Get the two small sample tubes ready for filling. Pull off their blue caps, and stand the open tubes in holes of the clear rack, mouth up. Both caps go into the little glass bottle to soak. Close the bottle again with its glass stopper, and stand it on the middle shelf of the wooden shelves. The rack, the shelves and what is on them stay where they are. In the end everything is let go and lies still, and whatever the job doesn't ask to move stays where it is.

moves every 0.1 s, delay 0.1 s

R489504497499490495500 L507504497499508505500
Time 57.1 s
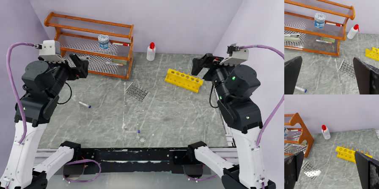C559 R566620368493504600598519506088 L443633371517511598596477486088

R479509494499480490500 L514509494497515510500
R467530486496469484495 L512518494495521517500
R458551479494463479495 L508525494494525523500
R453568471491459477491 L499535496493527528490
R454568464493458477494 L496543496492529530490
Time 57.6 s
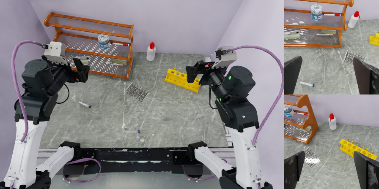C559 R559632367472514595596508527083 L443639371527521594596490474087

R454565460494456478491 L495549496491532532485
R453567458494456478495 L495553496490534533491
R453568456494455478492 L495558497489535533487
R454568454494456479495 L493559497489535533492
R457566453495457480492 L492557497489535533488
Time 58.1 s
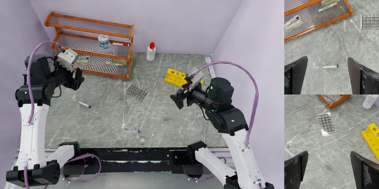C559 R544656355439534572574493567073 L437658373539546580585515450069

R459564453496458481495 L491557498489535534493
R460564452496459482492 L490557499489535534488
R461564452496459482495 L487556500489535534493
R462566451495459482500 L486557501489534534488
R462567452494459483500 L487560501488534535492
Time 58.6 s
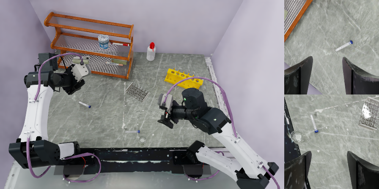C559 R527684334423558525522488597061 L431682375539576552547532418050

R468564455493463484500 L487563500487533534487
R472559459492467486500 L486562500487532534492
R479540471495476491500 L485560501487531534493
R483525481497482496500 L485559504488531533500
R489510491500489501500 L488558505489530531500
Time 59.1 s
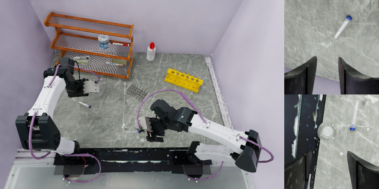C559 R518709319439578487480501598061 L426706375520595524500524403036

R492502494500492503500 L490557504488528529500
R495499494500494503500 L494551500489524524500
R496499494499495503500 L497545496489521519500
R497500494499496502500 L497530496493515513500
R497500494498496502500 L498517498495510509500
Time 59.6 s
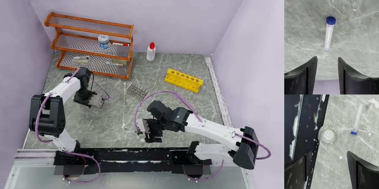C559 R516711319439578484475500597061 L424728375494600505467503406035

R498500494498497502500 L498506500498506505500
R499501495 L500502499498504503500
R499501497 L501502497498503502500
L502502495497503501500
L503502495497503501500
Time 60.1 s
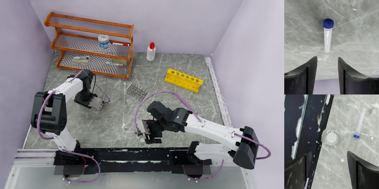C559 R515711317439577481472501596061 L423730376489599505462500408035

L502503494497502500500
L501502494497501500500
L500502495
L500502496
L500501496
L500501496
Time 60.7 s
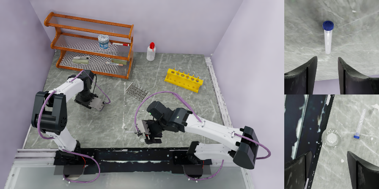C559 R515711317438576481472501596061 L423730376489599504460499408035

L500500497
hold
hold
hold
hold
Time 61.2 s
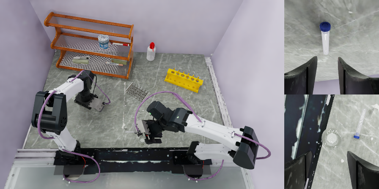C559 R515711317438576481472501596061 L423731375488599503460498408035

hold
R494505501 L502507502501501499500
R488509502501500502500 L503515504502501499500
R486517500 L504521504
R487524499500501500500 L504525507503502499500
R490522499 L504521510504502499500
R490517501 L504516511504501499500
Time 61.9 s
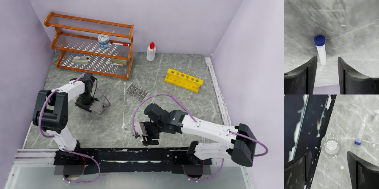C559 R512716316438576479469501595061 L423737372488599500459495409035

R493510503 L504510511504501499500
R495506503 L503511509503501499500
R498504503 L503511507
R500505503 L503511506
R501505502 L503511504
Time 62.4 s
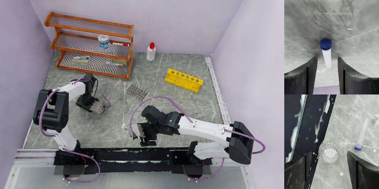C559 R509718316437575480470500595061 L423738374487599503459497409035

R502505502500502498500 L503511504
R502505501500502498460 L503511503501500498466
R501503501500501499460 L503510503500500498466
R501501500500501499460 L503510499499500498479
R501501500500500499463 L504508497498500497491
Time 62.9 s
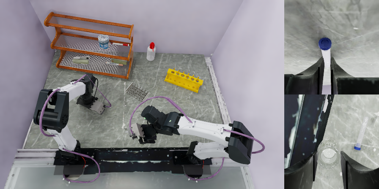C559 R509719317437576481471500596038 L423738375487599505458499409010

R501501500500500499463 L504507497498500497491
R502501500500500499463 L504507498498500497491
R502492500 L508494489494499495491
R501484500499500498490 L511480480490499492491
R502476499499500497490 L526466480491495482491
R502469499498500496490 L538453482493491473491
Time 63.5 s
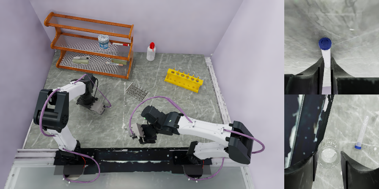C559 R510718317439577481472501596038 L424737373489599501458496409010

R494458504500498501490 L558444485497486464491
R489452507502496504490 L574442484499483459491
R497466532503502505490 L588447477497483455491
R507482555504507506490 L597452474496483452491
R521506576503513504490 L600452476496482450491
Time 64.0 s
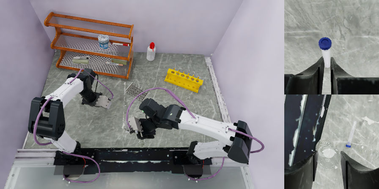C559 R508706322437576484474499597038 L445724366528596497470506405010

R525518581503514504490 L599453478496481448491
R524528579503513505490 L598454477495483448491
R523534578504512506490 L597452478496485448491
R520542558502509505490 L590451479498488451491
R516546540500506503490 L582449481499489453491
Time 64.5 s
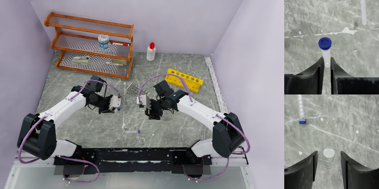C559 R521719353438578501503500600038 L477715353572570500493508401010

R506536519501501504490 L571451483499491457491
R497525509502498505490 L564454483499493460491
R493510507504497507490 L552464483498495467491
R492502507505497507490 L544471483498497471491
R493499505503497506490 L531470495501495476491
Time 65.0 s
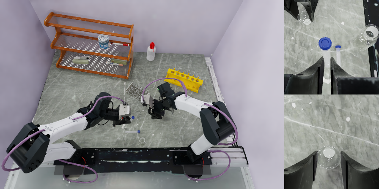C559 R525733359439579503509503600038 L498714339592540501501499400010

R495499502502497504490 L523469505503494479491
R497499501501497503490 L516467513505494483491
R498499500500497503490 L513468514506495487491
R499499500500497503490 L510472512506497490491
R499499500500497502490 L508476510505497492491
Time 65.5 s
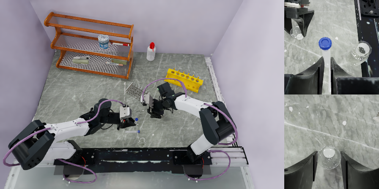C559 R524733360437578505508501600038 L504712336596528503504495400010

R498499499500497502490 L507478509505498493491
R499500499 L507479509505498493491
L506481508505498494491
L505483507505499495491
L504487505504499496491
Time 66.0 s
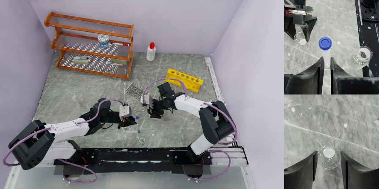C559 R524733360435576503505500600038 L505709338597524505506497400010

L503490503503500497491
L502492502
L502494501
L501495501
L501497500
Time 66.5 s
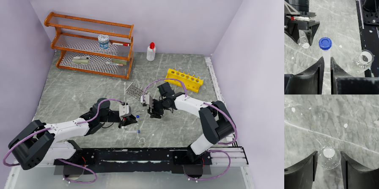C559 R524733360435576503505500600038 L506707339598521506506499400010

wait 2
L499502499
L499502499
L499502499
L499502499
L499502499
L499502499
L499502499
L499502499
R500500499500501500523 L499502499
R500500499500501500523 L499502499
R500500499500501500522 L499502499
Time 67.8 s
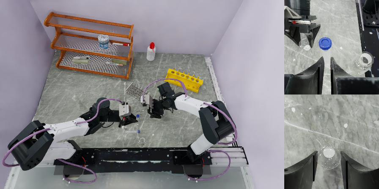C559 R524733360435576503505500600048 L506706339598520506506500400010

L499503499
L500502500
R500498501
R500498502
R505489496498499499500 L504497501500501498491
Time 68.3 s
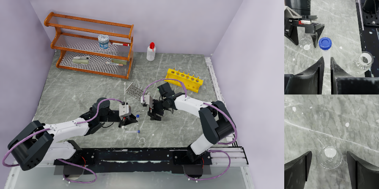C559 R524734359435576503506502600060 L506706339598521506506500400010

R510481489495498499500 L509492502500502496491
R509461490495501503500 L515488504500503494491
R505441496498503509500 L520483505501504492491
R497421491503507518489 L521479505502504491491
R492411480504510525489 L518478504502504491491
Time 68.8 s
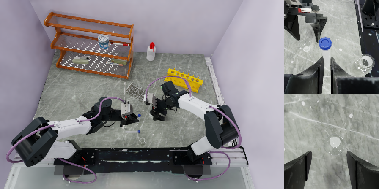C559 R527726357435576502510506599059 L508706340598519504505497400010

R488407469505513529481 L512481503502503493491
R486410464506515532488 L509485502502502494491
R479428454504508530488 L506489501502501496491
R471441449504502528495 L505491501502501496491
R468464463501498521500 L505493501501501497491
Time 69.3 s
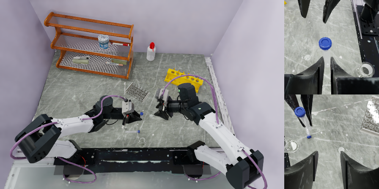C559 R524693345415548522524497597037 L511702340599515502503498400010

R471481484500500514500 L505493501501501497491
R481491504499504508500 L504494501
R488496510500505504500 L503495500
R493494509502503503500 L502497500
R496491508504502503500
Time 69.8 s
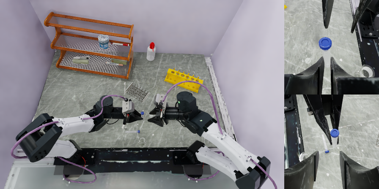C559 R517689337409537519522503597035 L512701340599512502502499400010

R496491506504501503500
R496492506504501503500
R497493505503501502500
R498496503
R499498501
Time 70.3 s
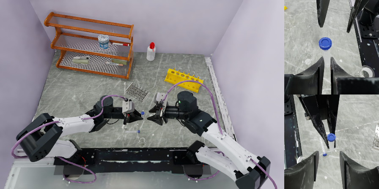C559 R516687339409534522524501597035 L512701340599512501502499400010

hold
hold
hold
R493499503499500499500
R487499506498500497500
R480499507498500497500
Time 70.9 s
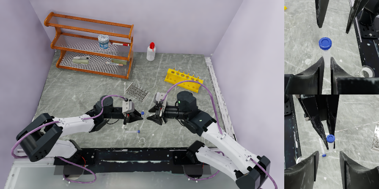C559 R515688339409535521523501597035 L512701340599512501502499400010

R478495509500500498500
R481494508
R485490508503502502500
R490488508503502503500
R494488507503502503500
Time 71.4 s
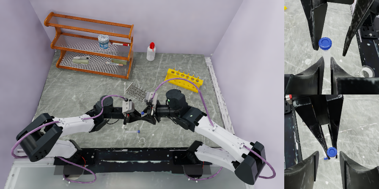C559 R508691340411541519522504597035 L512701340599512501502499400010

R496488506502501503500
R497488504502501503500
R497488503502500503500
R498488503502500503500
R498490503502500502465
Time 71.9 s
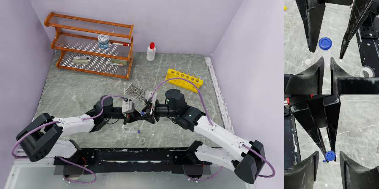C559 R507690341410540520523503597035 L512701340599512501502499400010

R499493502501500501465
R500497501501500501478
R500498500500500501487
R500498500500500501487
R500498500500500501487
R494473503507498507490 L493519495492499508491
R488449505513497514490 L487538489484499516491
R488431505517496518490 L482547484481499519491
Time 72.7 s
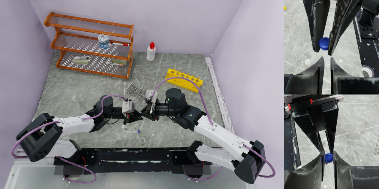C559 R507689342410539521524503597014 L512701340599512501501499400010

R488414504521495522490 L477556479478500522491
R498417501521495520490 L470552479479500520491
R508424498520495518490 L464546479479501518491
R520469493509497505490 L470510491492500506491
R522511493498499494490 L478481502502498496491
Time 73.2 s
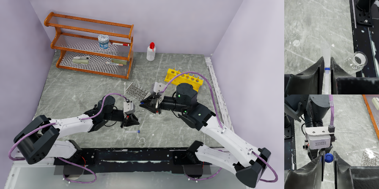C559 R507665343404516523522489597014 L507709337596527499504483402010

R514533487494493488490 L489476516508494493491
R509541480495487486490 L497482527509489494491
R508550470496482486490 L502493551508482496491
R508561464497479485490 L506496573508475496491
R509573460496477484490 L508495593509470495491
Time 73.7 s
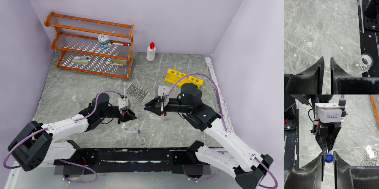C559 R511669338404523514512488599014 L505704345597523511513489402010

R510581457495476483490 L508490603511468494491
R509579456496476485490 L509486604514468492491
R508578455496476486490 L509484603516469491491
R509578459494479486490 L508501582512474493491
R511578463491483486490 L505518562508479495491
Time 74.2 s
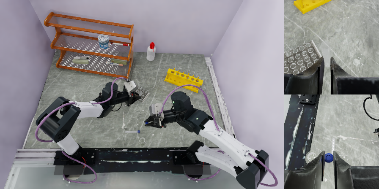C559 R512692327408537491486490599014 L511709379588521544545497411010

R511562472492487488490 L499524537505486497491
R509547479494490492490 L496522521504491497491
R506527486497493496490 L496506513505494496491
R505519487498494498490 L497496510506496495491
R506515487498495498490 L497492507506497495491
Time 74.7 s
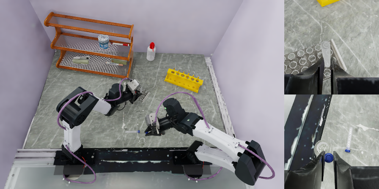C559 R514707321413545480476498597014 L511722390581522555557498418010

R506515487497496498490 L496493506504498496491
R506515487497496497490 L496494504503498496491
R507515487496496497490 L495495503502498497491
R506512488497496497490 L496495502502498497491
R505508492497498498490 L495496502502498498491
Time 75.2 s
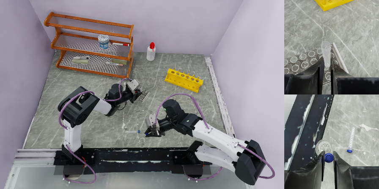C559 R514709320414545478474497597014 L512721391581518556557500418010

R504506494498499498490 L496498501
R503504496 L496501500
R502502498 L496503499
L496504499
L497504500
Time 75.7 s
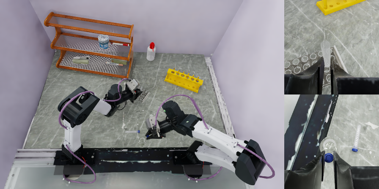C559 R515711318415547475472500596014 L512719391581515557558500418010

L498502500
hold
hold
hold
hold
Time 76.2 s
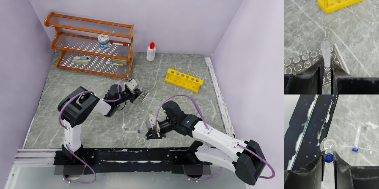C559 R515711318415547475472500596014 L511720391580516558558500419010

hold
R497500500 L500502501
R494500500 L499503502
R489500499 L499505502
R485501500 L499507501
R484503502 L500508501
R484505504500503500490 L501507500
R487506506500504500490 L501507500
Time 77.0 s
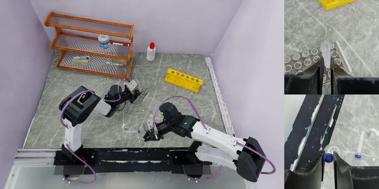C559 R512711315416546472468500595014 L510723392580517558559499419010

R489507507501504500490 L501506500
R492506507501504500490 L501504500
R493505507501504500490 L502503500
R495504507501504500490
R496504506501504500490 L502499500
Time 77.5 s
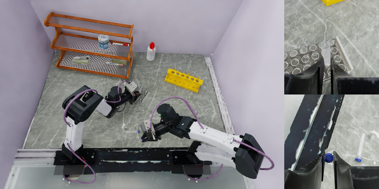C559 R510713315416546472469500595014 L510726392580517558559499419010

R497504506501503500490 L502498500
R497503506501503500490 L501497500
R496501506501503500490 L501498500
R496501506501503500490 L501498500
R497502506500503499490
